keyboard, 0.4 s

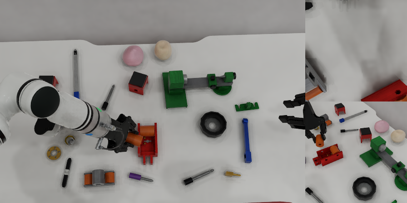R 296 606 278, -61 75 28, 41 0 91, 33. L -54 718 257, 41 90 11, 34 -26 90, 28. Camera 796, 0 90 45, 100 0 0

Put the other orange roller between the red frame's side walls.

R> x1 L> d18 r2 s4 k10 q13 l4 x28
